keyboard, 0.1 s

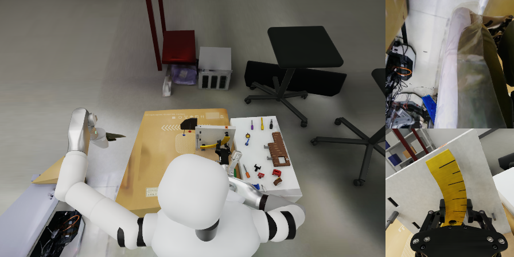R 149 1128 670, 0 -4 100, 89 46 2, 30. L -518 1100 623, -8 100 1, 97 7 24, 70. Camera 1250, -1 83 56, 100 1 0

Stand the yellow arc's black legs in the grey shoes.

R> f1 w2 x30
